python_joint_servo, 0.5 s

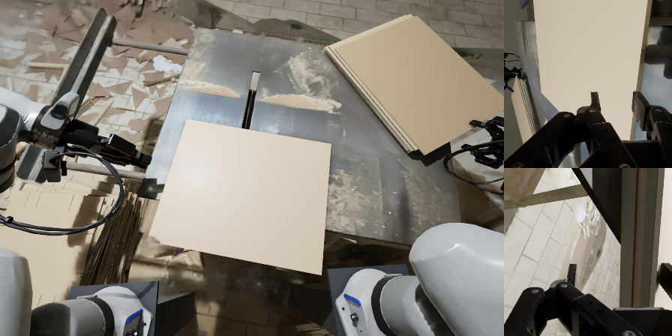R joints -64 38 3 -116 70 119 -53, 423 -689 14, 72 44 -53, 50 19 84, 80. L joints -81 -54 108 -148 6 129 27, 348 233 85, -20 -82 -54, 12 53 -84, 36. Camera 76 2 676, 38 -5 -92, -6 -100 3
right.servo_j([-1.124, 0.666, 0.060, -2.018, 1.229, 2.079, -0.926])
right.gripper.move(0.080)
left.servo_j([-1.416, -0.943, 1.893, -2.582, 0.105, 2.259, 0.476])
left.gripper.move(0.036)

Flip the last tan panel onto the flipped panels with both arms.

right.servo_j([-1.138, 0.670, 0.040, -2.016, 1.201, 2.064, -0.933])
left.gripper.move(0.037)
